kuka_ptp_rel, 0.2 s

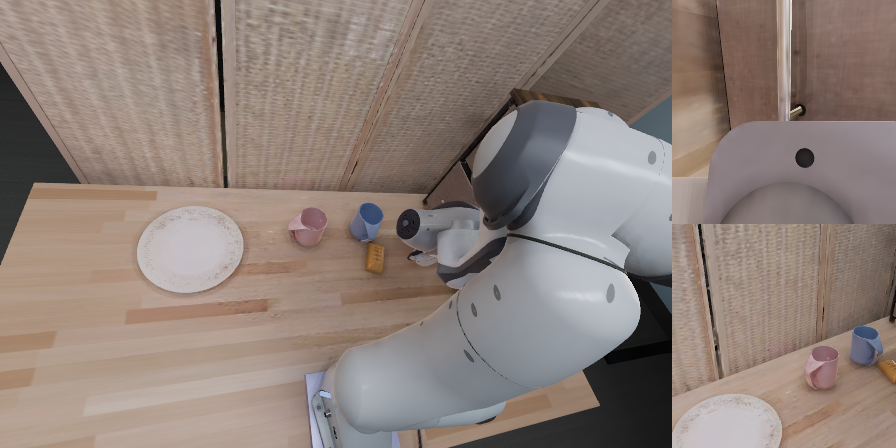R joints -6 10 -31 -150 -113 136 114, 303 -359 145, 1 -86 -51, 0 -51 86, 10. Camera -1 251 804, 49 -30 -82, -16 -95 26

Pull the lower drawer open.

PTP_REL {A1 2.32, A2 -2.26, A3 1.85, A4 -2.99, A5 3.36, A6 -2.82, A7 -0.12}
GRIP(3.0)
